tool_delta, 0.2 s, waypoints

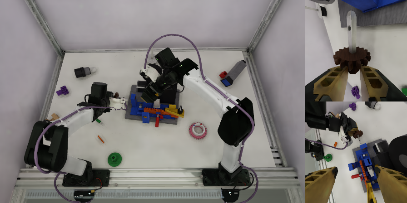R -33 756 481, -62 78 7, 41 25 88, 79. L -229 885 526, 9 74 67, -11 67 -73, 24. Camera 966, -2 87 49, 100 2 0

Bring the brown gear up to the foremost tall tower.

R514499499497505499501 L507488497508498499476
